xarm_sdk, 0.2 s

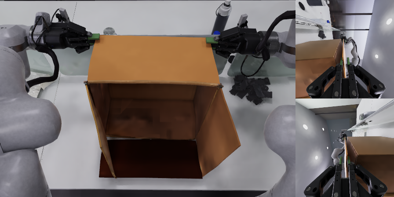R 564 -202 434, 3 100 2, -3 3 -100, 21. L 581 192 440, -3 -100 -1, 2 -1 100, 18. Camera 1 1 1067, 48 1 -88, 0 -100 -1
right.set_servo_cartesian([564.1, -202.3, 433.7, -88.6, 1.7, -1.4])
right.set_gripper_position(199)
left.set_servo_cartesian([581.5, 191.5, 439.9, 90.3, 1.4, -1.7])
left.set_gripper_position(168)

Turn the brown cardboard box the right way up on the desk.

right.set_servo_cartesian([554.5, -199.7, 432.9, -88.7, 0.7, -1.4])
right.set_gripper_position(202)
left.set_servo_cartesian([563.7, 186.5, 437.1, 91.1, 0.7, -1.4])
left.set_gripper_position(169)
